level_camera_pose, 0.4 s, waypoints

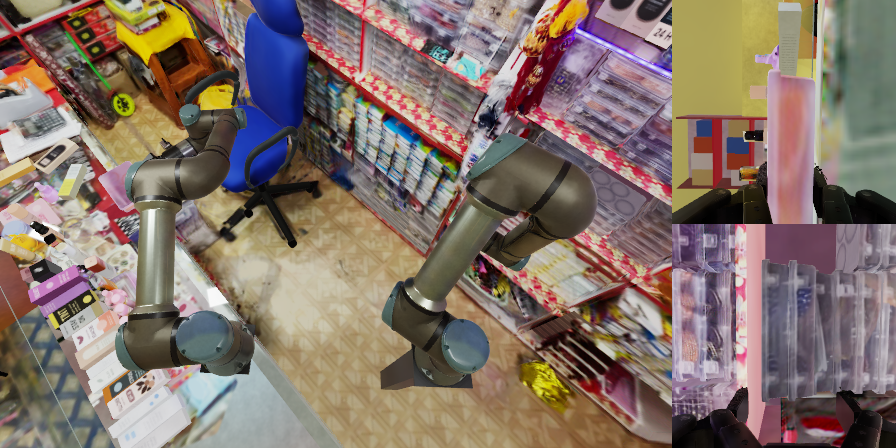R 603 844 661, 73 1 68, 0 100 -1, 74. L -698 1044 724, -73 1 -68, 0 100 0, 36. Camera 1063, 1 89 46, 100 -1 0
R651711415573501568500600499074 L325761431427501432500600500036

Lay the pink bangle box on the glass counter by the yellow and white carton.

R651711415574501568500600499074 L325761431427501432500600500050
